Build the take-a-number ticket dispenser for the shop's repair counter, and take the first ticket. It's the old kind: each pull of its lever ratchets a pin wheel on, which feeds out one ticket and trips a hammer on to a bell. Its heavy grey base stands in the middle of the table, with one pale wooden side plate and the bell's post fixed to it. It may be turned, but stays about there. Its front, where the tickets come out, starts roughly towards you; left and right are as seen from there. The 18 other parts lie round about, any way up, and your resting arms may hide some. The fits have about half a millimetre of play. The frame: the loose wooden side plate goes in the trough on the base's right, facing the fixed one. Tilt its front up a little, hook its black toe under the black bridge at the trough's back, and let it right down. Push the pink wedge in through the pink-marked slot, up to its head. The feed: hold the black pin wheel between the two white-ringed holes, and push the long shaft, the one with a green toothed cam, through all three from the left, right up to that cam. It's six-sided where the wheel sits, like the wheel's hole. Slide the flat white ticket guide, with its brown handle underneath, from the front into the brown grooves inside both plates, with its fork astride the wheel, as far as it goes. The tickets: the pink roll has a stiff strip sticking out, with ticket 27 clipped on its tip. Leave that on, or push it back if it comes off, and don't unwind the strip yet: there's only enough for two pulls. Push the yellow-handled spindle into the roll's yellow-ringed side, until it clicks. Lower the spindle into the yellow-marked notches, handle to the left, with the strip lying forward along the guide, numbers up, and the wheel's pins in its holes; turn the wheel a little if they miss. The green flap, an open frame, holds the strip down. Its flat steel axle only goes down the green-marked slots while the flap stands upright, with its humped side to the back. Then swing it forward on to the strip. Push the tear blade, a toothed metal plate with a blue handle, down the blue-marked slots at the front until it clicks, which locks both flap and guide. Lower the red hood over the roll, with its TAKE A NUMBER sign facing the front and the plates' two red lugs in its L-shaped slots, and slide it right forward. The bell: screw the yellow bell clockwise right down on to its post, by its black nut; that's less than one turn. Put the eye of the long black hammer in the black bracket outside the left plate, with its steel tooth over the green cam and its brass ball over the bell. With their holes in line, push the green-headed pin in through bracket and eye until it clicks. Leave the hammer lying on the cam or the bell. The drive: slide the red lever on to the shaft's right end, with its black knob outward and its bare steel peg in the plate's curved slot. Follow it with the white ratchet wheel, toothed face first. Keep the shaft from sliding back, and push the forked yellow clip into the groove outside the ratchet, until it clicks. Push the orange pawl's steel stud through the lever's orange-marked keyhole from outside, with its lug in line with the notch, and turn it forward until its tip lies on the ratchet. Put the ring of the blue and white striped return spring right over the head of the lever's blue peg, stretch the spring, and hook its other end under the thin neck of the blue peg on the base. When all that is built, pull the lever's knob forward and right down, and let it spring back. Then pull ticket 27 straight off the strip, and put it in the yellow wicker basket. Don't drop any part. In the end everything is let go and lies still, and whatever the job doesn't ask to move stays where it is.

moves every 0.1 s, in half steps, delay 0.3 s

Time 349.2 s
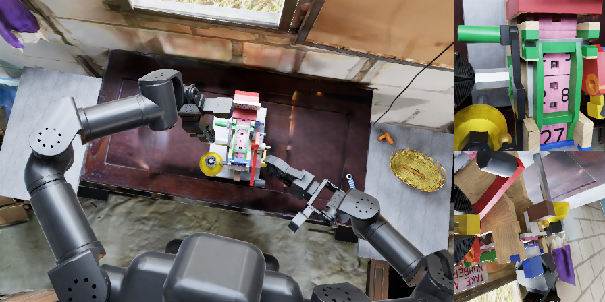C579 R530807301421513559504404526022e616747212 L490811317530591470479476405000e409720292

R501498504
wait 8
R504500501
R509498504
R507498505
R505500503
R501502504
R501502506
